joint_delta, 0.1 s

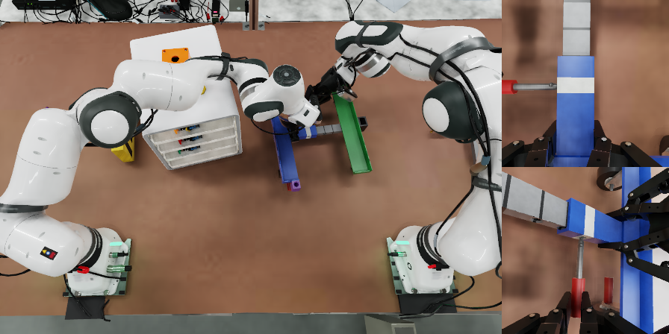R joints 28 36 -10 -106 59 115 144, 507 -181 69, -35 62 -71, -16 70 69, 15. L joints -27 60 -45 -79 44 130 4, 401 -132 62, 1 -18 -98, -99 -13 1, 39. Camera -98 20 1039, 36 0 -93, -1 -100 -1

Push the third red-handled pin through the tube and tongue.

R509462500442503514485485 L498505501505500502501461
